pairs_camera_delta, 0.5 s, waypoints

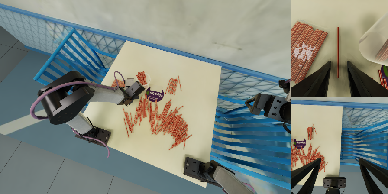R 421 35 398, 14 -7 99, 96 27 -12, 90. L -97 -36 754, -5 -23 97, 100 -7 3, 37. Camera 699, 0 -38 -93

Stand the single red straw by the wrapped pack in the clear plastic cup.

L: position x=-1 y=-2 z=+1 rotation rx=+0.3 ry=-0.1 rz=+0.0 grip=-1
